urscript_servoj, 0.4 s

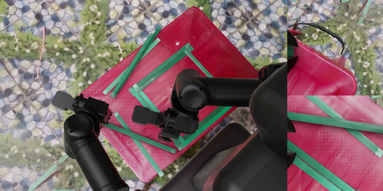R joints -10 -1 45 -87 -59 78 -54, 233 52 46, 10 8 -99, 56 -83 0, 33. L joints -24 15 -21 -60 91 51 66, 403 188 19, 0 0 -100, 43 -90 0, 14. Camera 158 220 1230, 17 -16 -97, -68 -73 0
servoj([-0.1768, -0.0132, 0.7894, -1.5120, -1.0370, 1.3559, -0.9397]) # right
rq_move(166) # right
servoj([-0.4146, 0.2616, -0.3722, -1.0546, 1.5833, 0.8976, 1.1449]) # left
rq_move(217) # left

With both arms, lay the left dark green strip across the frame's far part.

servoj([-0.2733, -0.0115, 0.9197, -1.3978, -1.2129, 1.2608, -1.0279]) # right
rq_move(170) # right
servoj([-0.3784, 0.3005, -0.3982, -1.1006, 1.6805, 0.7795, 1.1916]) # left
rq_move(236) # left
